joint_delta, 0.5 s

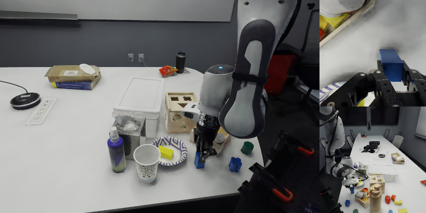R joints 8 41 -1 -145 -10 187 -44, 389 63 50, 0 1 -100, -86 51 1, 30. Camera 166 518 592, 58 -59 -56, -70 -71 3

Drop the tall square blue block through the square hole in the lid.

R484405513448500457499470
